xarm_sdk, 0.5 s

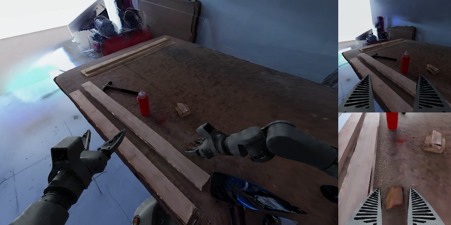R 404 -88 37, 41 40 -82, 70 -72 0, 72. L 353 258 238, 93 0 -36, 1 -100 1, 119. Base. Camera 67 24 660, 68 0 -74, 0 -100 0
right.set_servo_cartesian([404.4, -88.4, 37.3, 179.9, -34.9, 44.3])
right.set_gripper_position(507)
left.set_servo_cartesian([352.6, 257.7, 237.8, 178.7, -68.6, 1.6])
left.set_gripper_position(841)
base.move(0.0, 0.0, 0.0)

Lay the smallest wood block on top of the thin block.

right.set_servo_cartesian([403.9, -88.5, 25.0, 180.3, -35.0, 44.6])
right.set_gripper_position(268)
left.set_servo_cartesian([352.7, 257.7, 237.9, 178.7, -68.6, 1.6])
